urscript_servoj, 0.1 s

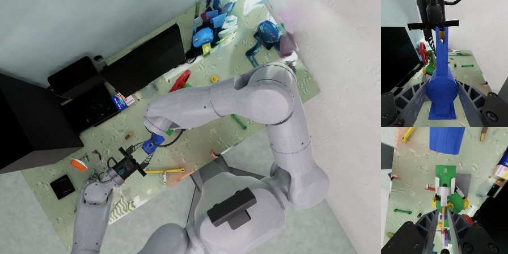R joints 34 -88 -41 -98 64 41 46, 348 15 219, 4 -12 -99, 92 39 -1, 14. L joints 58 -1 -17 -109 -55 -28 -40, 295 162 208, 24 -92 -31, -97 -23 -7, 46. Camera 247 5 1154, 4 -2 -100, -50 -87 0
servoj([0.5877, -1.5349, -0.7240, -1.7056, 1.1104, 0.7127, 0.8070]) # right
rq_move(213) # right
servoj([1.0167, -0.0194, -0.3011, -1.9046, -0.9536, -0.4937, -0.7065]) # left
rq_move(113) # left

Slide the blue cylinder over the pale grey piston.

rq_move(216) # right
servoj([1.2352, -0.2262, -0.3881, -1.7749, -0.9778, -0.6810, -0.6142]) # left
rq_move(255) # left
